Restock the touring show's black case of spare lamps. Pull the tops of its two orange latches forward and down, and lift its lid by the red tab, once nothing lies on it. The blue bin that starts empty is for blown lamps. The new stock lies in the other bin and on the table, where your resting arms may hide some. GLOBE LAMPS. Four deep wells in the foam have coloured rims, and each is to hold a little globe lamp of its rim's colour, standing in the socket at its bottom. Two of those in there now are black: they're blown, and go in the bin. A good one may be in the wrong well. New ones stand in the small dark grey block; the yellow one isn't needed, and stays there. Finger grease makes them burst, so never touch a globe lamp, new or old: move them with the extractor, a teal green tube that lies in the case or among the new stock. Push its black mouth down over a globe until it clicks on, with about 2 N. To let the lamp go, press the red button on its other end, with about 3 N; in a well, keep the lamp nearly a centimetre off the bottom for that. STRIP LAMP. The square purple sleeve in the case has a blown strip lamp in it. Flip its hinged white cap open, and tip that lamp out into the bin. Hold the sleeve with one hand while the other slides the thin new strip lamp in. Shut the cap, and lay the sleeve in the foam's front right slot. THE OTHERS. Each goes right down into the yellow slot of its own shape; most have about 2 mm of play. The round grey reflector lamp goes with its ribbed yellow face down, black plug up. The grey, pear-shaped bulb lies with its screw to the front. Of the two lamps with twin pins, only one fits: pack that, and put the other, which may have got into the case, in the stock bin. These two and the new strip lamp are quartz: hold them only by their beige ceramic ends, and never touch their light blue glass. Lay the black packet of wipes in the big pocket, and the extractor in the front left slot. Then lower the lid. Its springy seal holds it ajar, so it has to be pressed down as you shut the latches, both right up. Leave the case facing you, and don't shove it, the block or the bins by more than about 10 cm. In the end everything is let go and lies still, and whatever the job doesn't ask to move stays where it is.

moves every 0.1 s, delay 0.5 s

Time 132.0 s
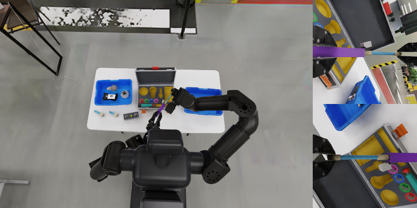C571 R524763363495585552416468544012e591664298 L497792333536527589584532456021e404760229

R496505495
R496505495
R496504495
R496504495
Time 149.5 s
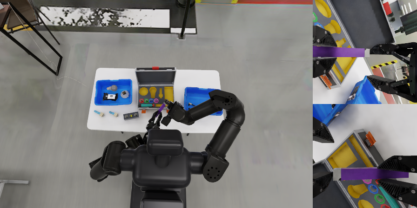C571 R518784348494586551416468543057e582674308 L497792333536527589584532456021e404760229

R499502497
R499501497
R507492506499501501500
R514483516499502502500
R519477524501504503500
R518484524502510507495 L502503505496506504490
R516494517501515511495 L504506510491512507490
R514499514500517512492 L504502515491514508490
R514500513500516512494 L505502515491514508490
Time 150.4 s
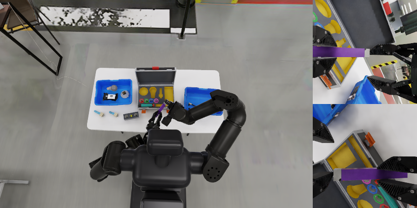C571 R519783348493587550416468544057e584674306 L497792333536527589584532456021e404760230

R514499514501516513493 L505503515490514508490
R515500514500517513495 L504502516490514508490
R514500514500516513493 L504501516491514508490
R514499515500516513495 L504502516491514508490
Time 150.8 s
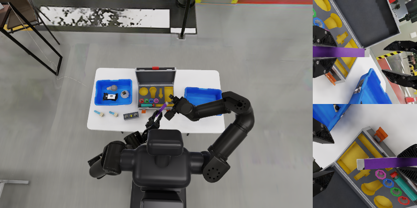C571 R525779354491586551427459555053e594675301 L499794335544537582576533444021e402760235

R516500514499517513493 L504504516490513508490
R515499514500516513495 L504505515490513508490
R516500514500516513493 L505505515490514508490
R516500514499516513495 L504506514490514508490
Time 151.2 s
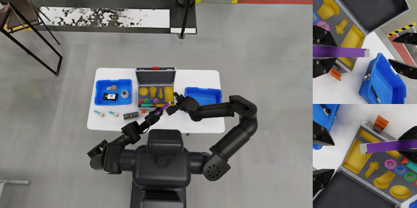C571 R530779359487584553449449569045e602683297 L501796340555554564559530425021e401760250

R517499514499516513492 L504506515490514509490
R516499514499516513494 L504506514490514509490
R517500514498516513493 L504506515490514509490
R517500515498516513495 L504507515490514508490
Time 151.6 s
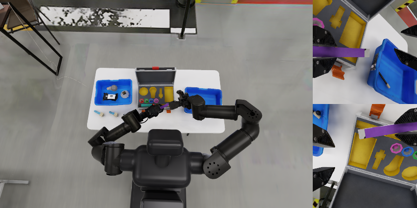C571 R535780363483582555476443578038e609691291 L503798345559568543539523411021e402756270

R518499515498516513493 L503517514491512508490
R518500514498515513495 L500529512492509507490
R519500515498515513493 L499523505495505505490
R519500514498516513495 L497510502498501502490
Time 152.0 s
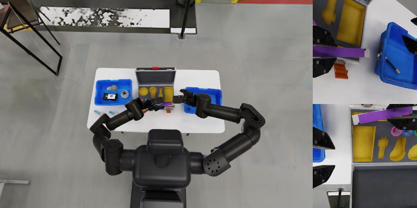C571 R540781367480580556504443582030e613697286 L506800349557580520517512402020e406748289

R519499514498516513493
R519500514497515514494
R519501514497515514492 L498502499
R520501514497515513495 L498502499
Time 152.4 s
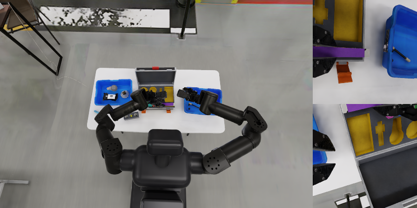C571 R545781371476578557531450581023e616701282 L507807354552586501501501400021e413741301

R519501513497514513494
R520500514497515513500
R515500509498509507500
R514500508498508506500
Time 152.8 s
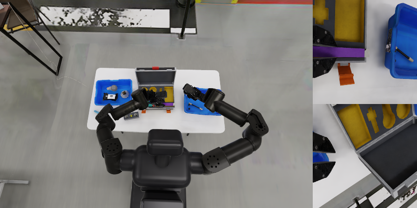C571 R549782376472576559556463574016e617703279 L507808354551586501500501400021e414741301

R512499508498509508500
R515500509498509508500
R511500506499505505500
R510500505499505504493
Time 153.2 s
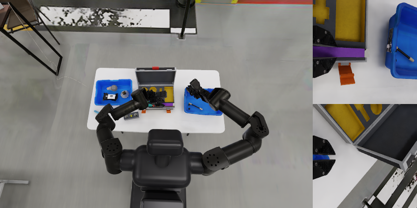C571 R555783380469573560574479563008e618705277 L507808354551586500500500400021e414741301

R510499505498506505493
R512499507498507505500
R512499508499507506500
R510500506499506505500
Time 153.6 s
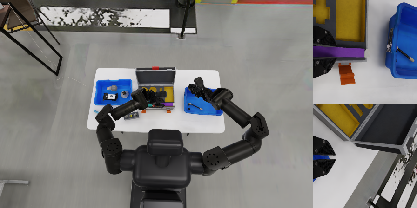C571 R557783382467572561582489556008e619706276 L507808354551586500500500400021e414741301

R508500503499503502500
R506498502
R504498502
R504498502
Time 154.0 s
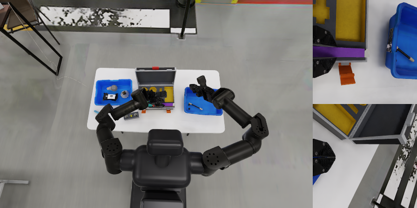C571 R559783384466571562586497550000e619707276 L507808354551586500500500400021e414741301

R505498502
R504498502
R502498501
hold
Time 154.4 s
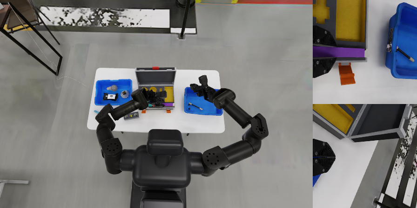C571 R560784384466571562588501548000e619707275 L507808354551586500500500400021e414741301

hold
hold
hold
L499500500500500495490
L497499499501500490490
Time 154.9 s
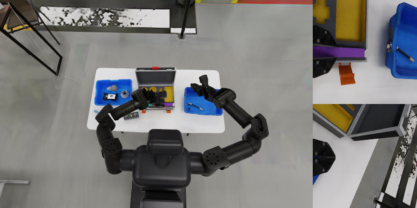C571 R561783385467571562588500547000e619707275 L507808354551586500500500400021e413741301

L494505500501499494490
L498507499
L502504500
L500504500
L498503500
L499505500500500504490
L500508500500500506490
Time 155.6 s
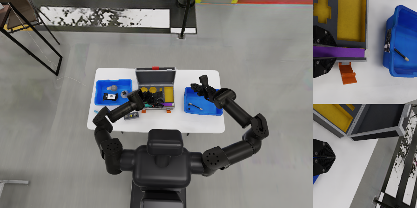C571 R561783385467571562588500547000e619707275 L506809354558582501501500400021e410743297

L501505500500500504490
L501502500
hold
hold
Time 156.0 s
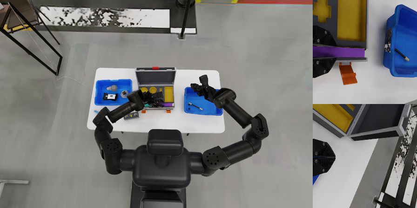C571 R561783385467571562588500547000e619707275 L505810354557582501500501400021e410743297

L500500500
hold
hold
hold
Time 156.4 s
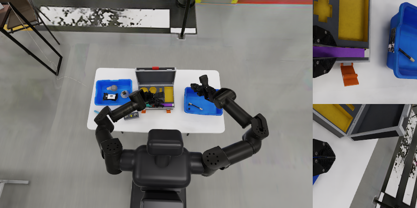C571 R561783385467571562588500547000e619707275 L505812354554584501501500400021e412743298

L500500500500500500514
L500500500500500500514
L500499500500500500512
L500499500500500499505
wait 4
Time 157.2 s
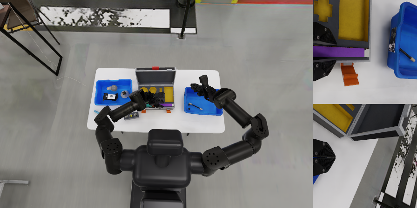C571 R561783385467571562588500547000e619707275 L505812354554584501501500400031e412743299

hold
hold
L498478501
L495456502500499501500
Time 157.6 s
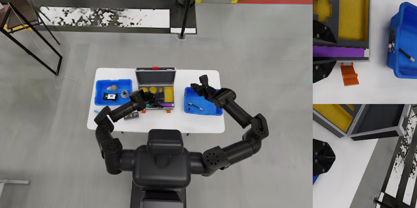C571 R561783385467571562588500547000e619707275 L505812354554584501501500400034e411742299

L484459511501496501500
L474477514501495501500
L466491513499493502500
L467492513500493501500
L466494514500494501500
L465498513499493502500
L479499508499496501500
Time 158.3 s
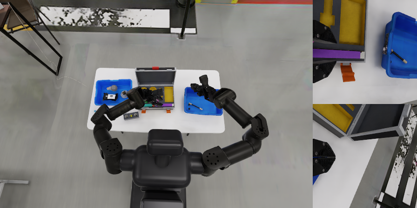C571 R561783385467571562588500547000e619707275 L501800356553585502504500400034e408739300

L479500508500496501500
L472500510499494501500
L463500514499492502500
L478500509499496501500
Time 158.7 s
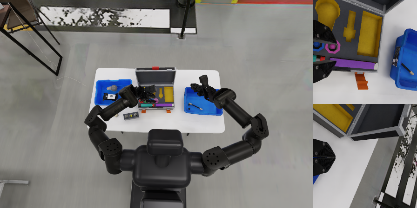C571 R561783385467571562588500547000e619707275 L487797361551586507513500401034e401736297

L478502508499496501505
L472502511500494502505
L463503514500492502500
L478502508500496501500
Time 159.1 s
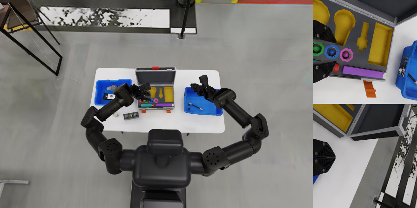C571 R561783385467571562588500547000e619707275 L477797365549587510521499402034e397734295

L478503508499496501500
L473503511499494501500
L463504515499492502500
L478502509499496501500
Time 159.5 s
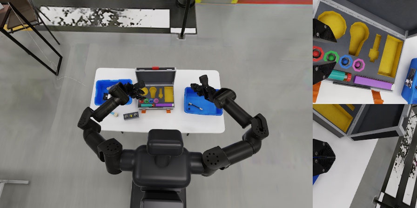C571 R561783385467571562588500547000e619707275 L466797369546588513528499404037e393732293

L478504508499496501500e499503497
L472504511500494502500e499503496
L465508513499493502500
L478505508499496501500
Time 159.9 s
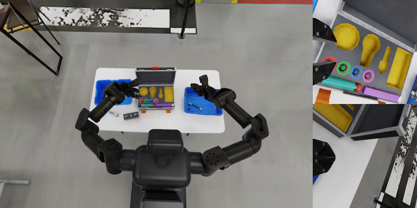C571 R561783385467571562588500547000e619707275 L455798373544588516535499406038e391731291

L477506509500495501500
L473507511500494501500
L467510512499493502500
L478507508499496502500
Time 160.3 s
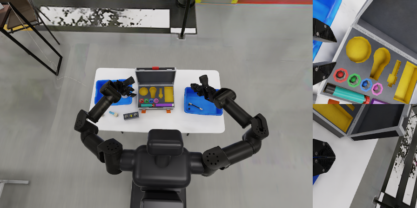C571 R561783385467571562588500547000e619707275 L445800377541589518542499409038e390731290

L484506506500497501505
L486507506500497500505
L484507506500497501500
L488506505500497501500
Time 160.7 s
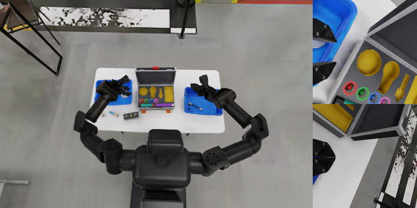C571 R561783385467571562588500547000e619707275 L434803380538590520548499412038e389731290

L492504504
L493503504
L493503504499499500500
L494503503499498500500
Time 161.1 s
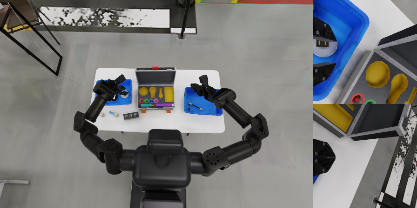C571 R561783385467571562588500547000e619707275 L427805383536591522552500415042e390730290

L495502503
L495502503
L497501502
hold
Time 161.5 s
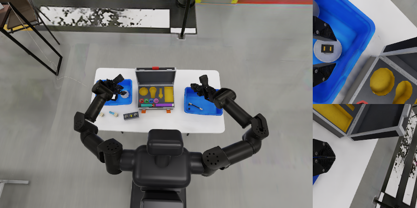C571 R561783385467571562588500547000e619707275 L423807384535591522554500416043e390731290

hold
hold
L501513500500502500500
L502525500500504500500
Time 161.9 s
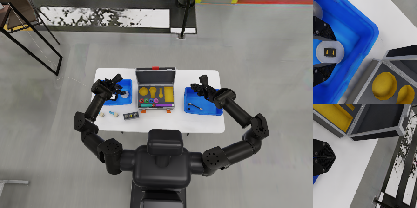C571 R561783385467571562588500547000e619707275 L421808385534591523556499417043e390731291

L500530497
L499526497
L499518499
L500512499
L499506499500500501465
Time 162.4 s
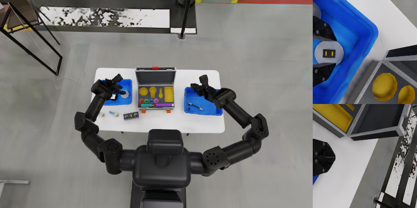C571 R561783385467571562588500547000e619707275 L421810386535591523554500416043e391731291

L499503499500500501465
L500502499500500500473
L500501499500500500489
L500501499500500500489
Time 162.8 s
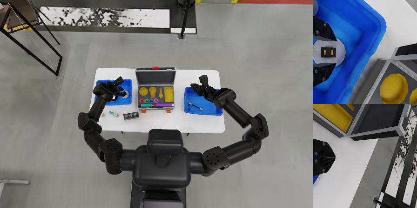C571 R561783385467571562588500547000e619707275 L421819386535591521553499415043e394734292

L500501499500500500489
hold
hold
hold
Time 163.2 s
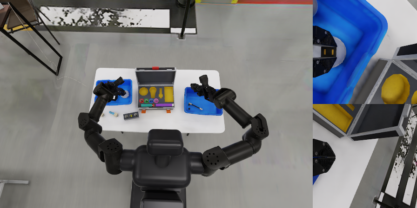C571 R561783385467571562588500547000e619707275 L421820386535591522553500415020e394734292

hold
L501479499
L502457498501499500490
L507441501505497500490
L512439500507495501490
L516442497508495501490
L517443496508496500490
L518443495508495500490e495498494
L519443496508493501490e500502499
L526446497508492500490
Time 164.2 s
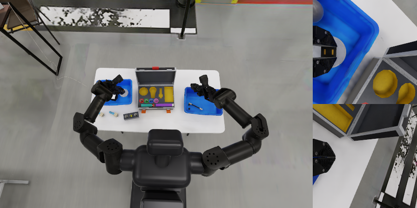C571 R561783385467571562588500547000e619707275 L422805383533591525556502417020e388730289

L531447497508491499490
L536462501506491498490
L537475504504490497490
L535483504501488498490e507472525
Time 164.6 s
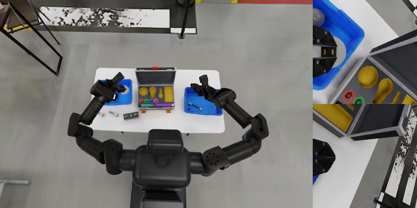C571 R561783385467571562588500547000e619707275 L428784381529589535563510423020e384727286

L538493505499487497490e517485527
L541503507497488497490e524495527
L540513508495489497490e527502525
L532523509494492497490e524504519
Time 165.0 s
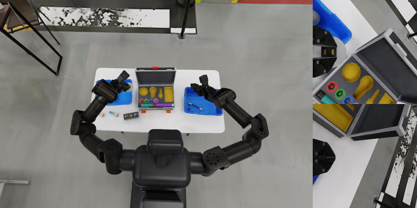C571 R561783385467571562588500547000e619707275 L439770379525586545572515432020e388727290

L521528510495495498490
L514528511495496499490
L516529510495497498490
L514530510495497499490e513496511
